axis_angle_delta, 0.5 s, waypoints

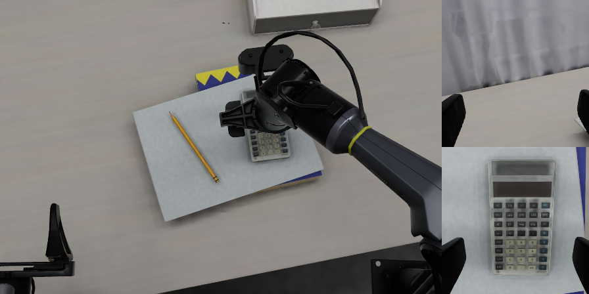R 310 -92 123, 16 -1 -99, 0 -100 1, 89. L 185 282 246, 99 -12 2, -12 -99 -10, 100. Camera 75 19 892, 25 -3 -97, -13 -99 0

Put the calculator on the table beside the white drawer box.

right position: 1.4 -0.3 -5.1; rotation: -0.02 1.00 -0.07 7.8; gripper: 8.8
